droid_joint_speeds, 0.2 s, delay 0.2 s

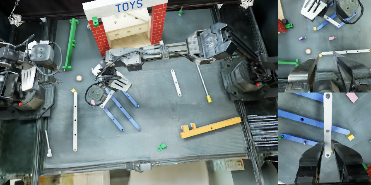R joints -2 46 -38 7 76 -56, -8 106 58, -12 10 -99, 60 80 1, 13. L joints -8 -52 45 5 67 -9, -8 271 221, 0 -50 -87, -100 0 0, 26. Camera -290 14 818, 32 -2 -95, -8 -100 -1

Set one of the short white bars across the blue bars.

[-0.01, 0.01, 0.01, 0.00, -0.01, -0.01, 0.88, 0.00, 0.00, 0.00, 0.00, 0.00, 0.00, 0.54]
